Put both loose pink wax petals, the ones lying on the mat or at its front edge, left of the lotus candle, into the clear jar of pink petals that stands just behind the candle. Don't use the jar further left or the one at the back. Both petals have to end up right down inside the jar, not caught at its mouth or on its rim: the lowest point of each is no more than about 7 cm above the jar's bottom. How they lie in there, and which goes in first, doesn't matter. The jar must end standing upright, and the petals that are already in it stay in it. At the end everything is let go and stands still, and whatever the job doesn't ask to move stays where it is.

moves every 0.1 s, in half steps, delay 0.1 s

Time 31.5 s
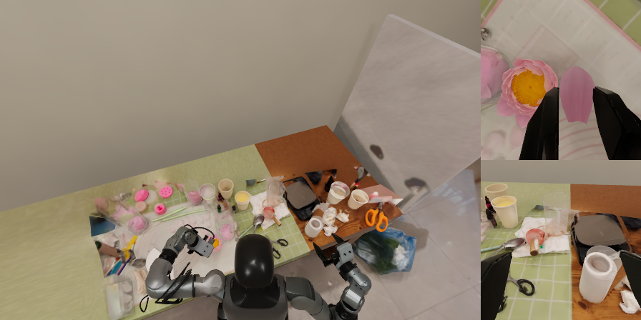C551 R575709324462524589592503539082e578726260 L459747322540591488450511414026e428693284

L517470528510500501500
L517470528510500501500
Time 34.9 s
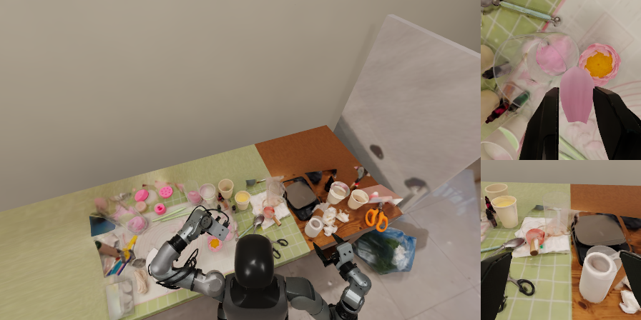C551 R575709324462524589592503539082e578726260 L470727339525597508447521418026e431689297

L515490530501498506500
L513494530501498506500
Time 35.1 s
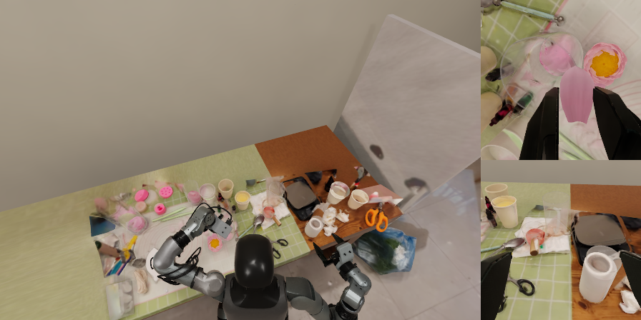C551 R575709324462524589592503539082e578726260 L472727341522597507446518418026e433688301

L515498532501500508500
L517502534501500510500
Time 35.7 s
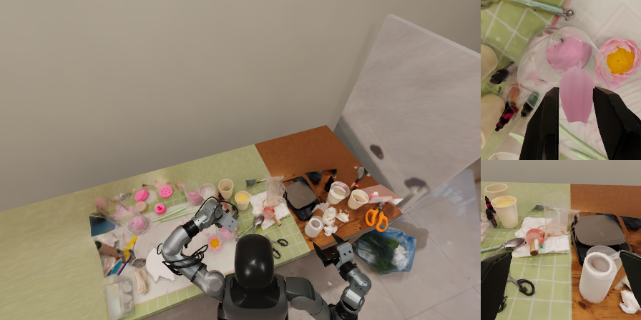C551 R575709324462524589592503539082e578726260 L476730347513599504444511418026e438686310

L505522515499500508500
L505524511497500508500
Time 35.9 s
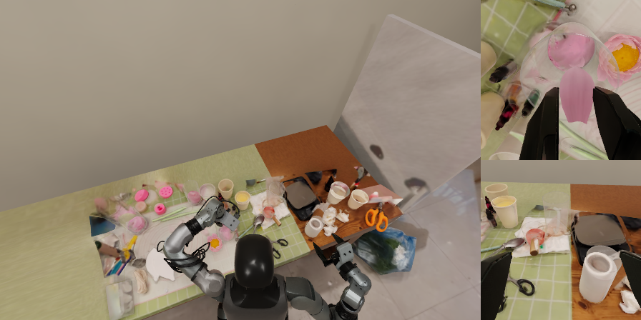C551 R575709324462524589592503539082e578726260 L476733348509600503444507417026e440685312

L507520511499500506500
L505520511501500506500
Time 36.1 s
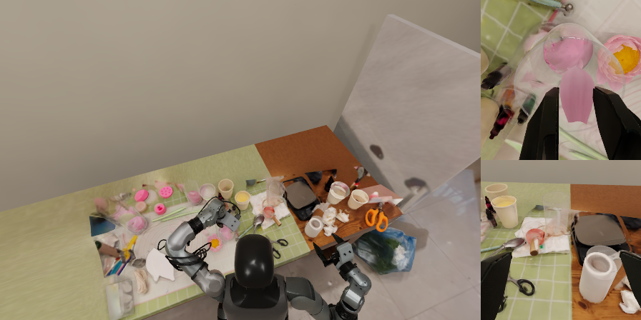C551 R575709324462524589592503539082e578726260 L476736348507600500443504418026e442685314

L505522513503500508500
L505522513503500508500
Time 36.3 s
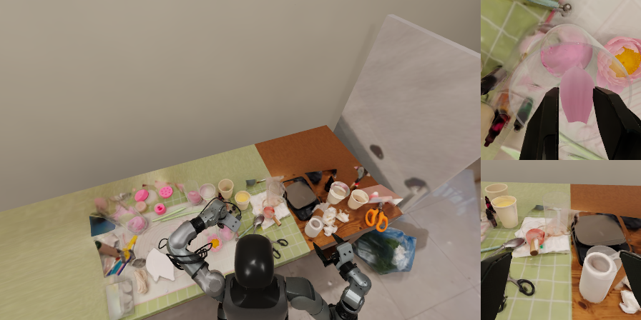C551 R575709324462524589592503539082e578726260 L476738348505600499443502418026e442685315

L505518513503500506500
L503518510
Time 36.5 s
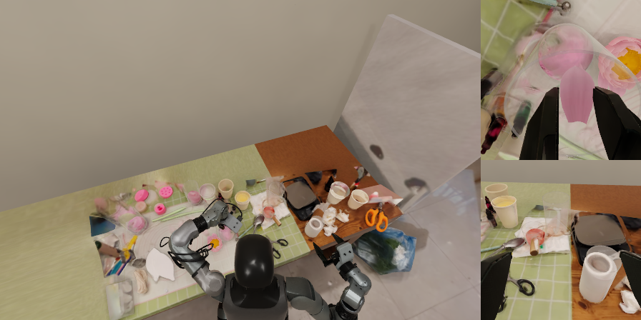C551 R575709324462524589592503539082e578726260 L477742348502600498443499418026e444686316

L503520510504500502500e513494509
L503522510504500504500e513494509
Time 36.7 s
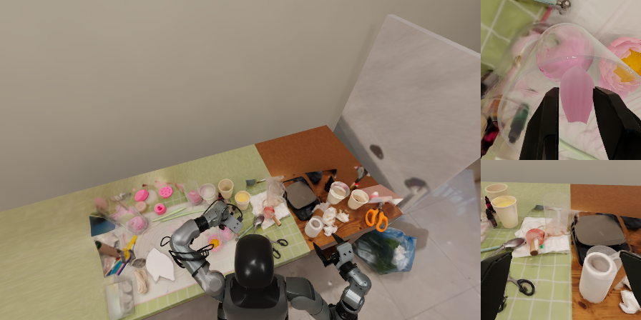C551 R575709324462524589592503539082e578726260 L476744349501600498444499417026e444686317

L503514508
L505514509
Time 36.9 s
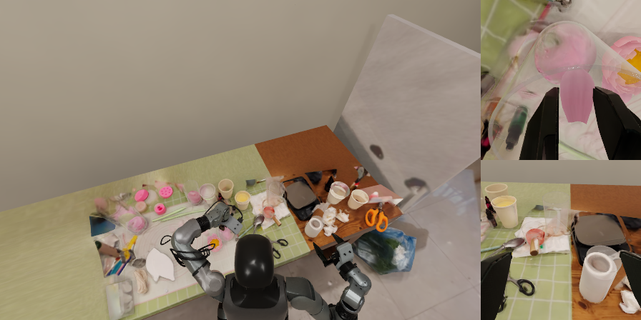C551 R575709324462524589592503539082e578726260 L476747349499600498443497418026e445686318

L505518509
L505512509506500499500
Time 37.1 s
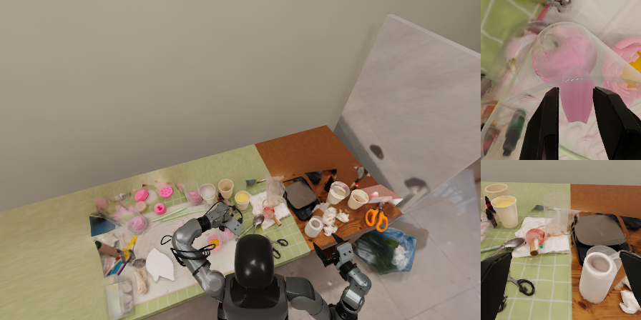C551 R575709324462524589592503539082e578726260 L476749349499600497444497417026e446687319

L505504511506502499500
L505500511506502499500
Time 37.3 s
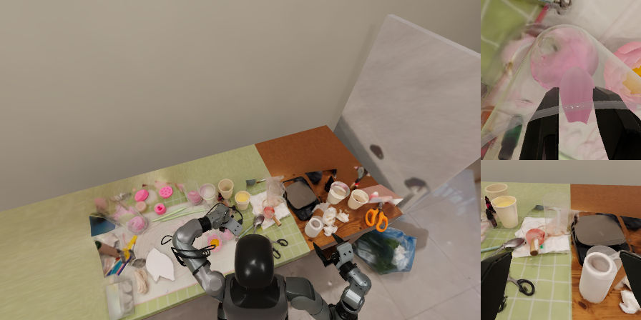C551 R575709324462524589592503539082e578726260 L476751348499600497444497417026e446688319

L505498511506502499514
L507494511506502499508
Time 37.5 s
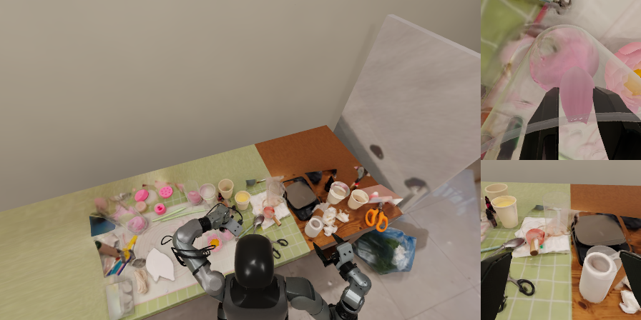C551 R575709324462524589592503539082e578726260 L476752348499600497444497417027e446688319

L507490511
L505490509
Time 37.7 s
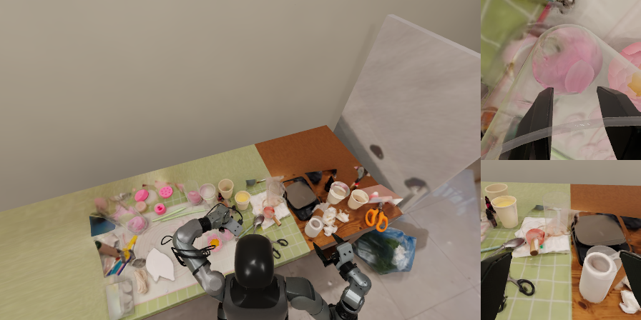C551 R575709324462524589592503539082e578726260 L476752349500600498444499417034e446688319

L505490509
L505490509
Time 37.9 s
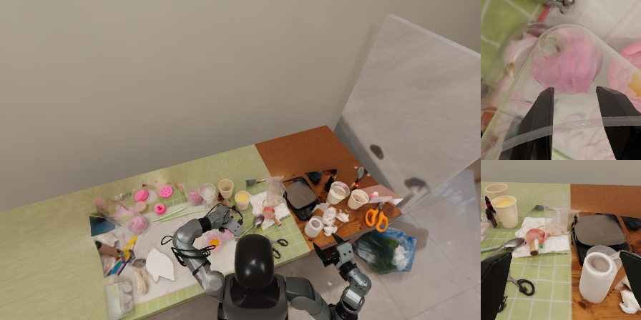C551 R575709324462524589592503539082e578726260 L476752349500600498444498417034e446688319

L505490509
L503478506
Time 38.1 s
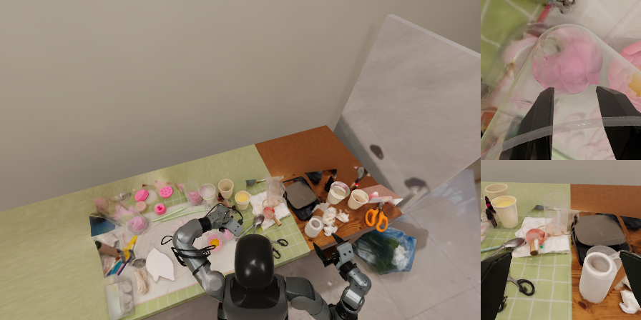C551 R575709324462524589592503539082e578726260 L477752349500600498444498417034e446688319

L503466506
L505456507
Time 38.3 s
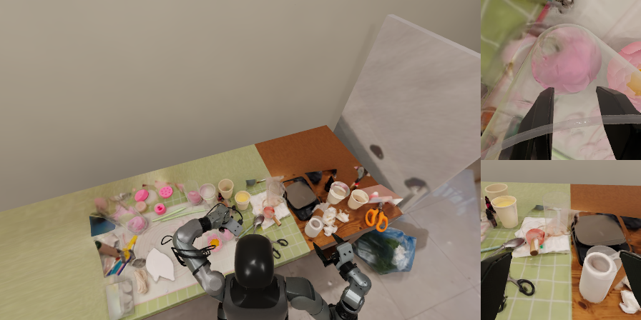C551 R575709324462524589592503539082e578726260 L476750349499600498444498417034e446688319

L505458507
L507456507505500494500
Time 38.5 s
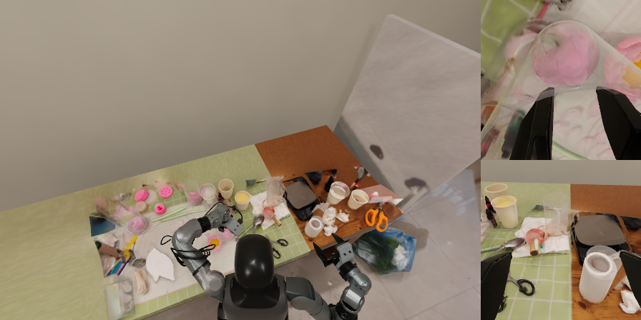C551 R575709324462524589592503539082e578726260 L476748349498600498444498418034e445687318

L507454507507500493500
L507452507507500493500
